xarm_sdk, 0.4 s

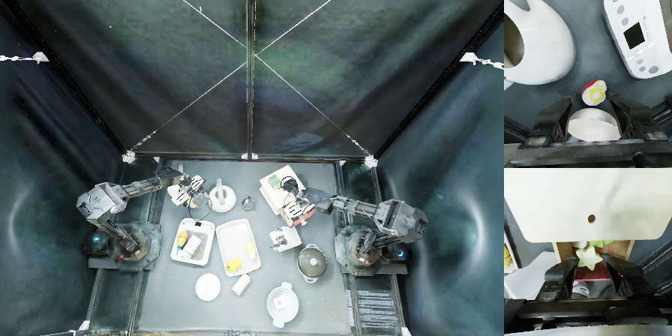R 139 -212 72, 3 2 -100, 52 -85 0, 44. L 208 248 28, -10 -12 -99, -76 65 0, 60. Camera -219 -10 1237, 44 0 -90, 2 -100 1
right.set_servo_cartesian([138.8, -212.1, 71.6, -179.7, -2.0, 31.6])
right.set_gripper_position(612)
left.set_servo_cartesian([207.9, 247.7, 28.3, -179.9, -9.2, -130.3])
left.set_gripper_position(826)

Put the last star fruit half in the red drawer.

right.set_servo_cartesian([138.9, -212.1, 71.6, -179.8, -2.0, 31.6])
right.set_gripper_position(0)
left.set_servo_cartesian([202.1, 249.6, 25.5, -180.6, -9.5, -130.5])
left.set_gripper_position(840)
